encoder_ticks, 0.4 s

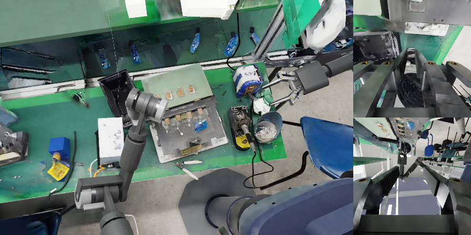R joints -85 43 79 -107 129 70 94, 368 -174 296, 1 99 -10, -99 0 -11, 52. L joints 31 83 124 88 140 134 48, 468 265 137, 1 8 -100, -100 3 -1, 17. Camera 183 230 1226, 24 -10 -97, -38 -92 0
1081,2533,2943,831,3514,2847,3121,52,2404,2990,3458,3051,3644,3568,2596,17

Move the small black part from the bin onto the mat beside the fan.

1081,2533,2943,831,3514,2847,3121,54,2472,2967,3473,3088,3633,3556,2338,11
